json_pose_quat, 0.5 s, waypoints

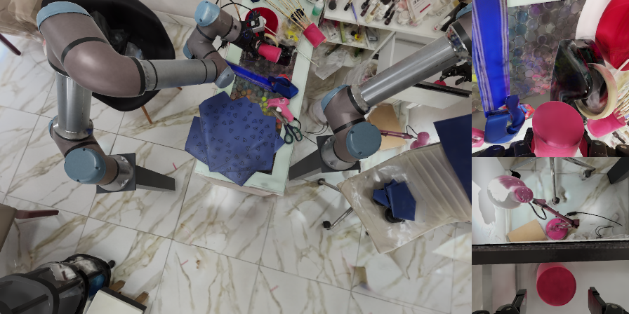R 305 -1078 -43, 0 1 -100, 34 94 1, 70. L 430 -194 131, -2 -71 -70, 87 -36 34, 52. Camera -165 -27 1014, 18 -1 -98, -9 -100 -1
{"right": {"position": [0.305, -1.078, -0.043], "rotation": [0.000, 0.175, 0.985, 0.003], "gripper": 0.070}, "left": {"position": [0.430, -0.194, 0.131], "rotation": [0.328, 0.799, 0.462, -0.202], "gripper": 0.052}}

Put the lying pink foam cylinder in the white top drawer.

{"left": {"position": [0.412, -0.202, 0.170], "rotation": [0.473, 0.647, 0.558, -0.216], "gripper": 0.012}}
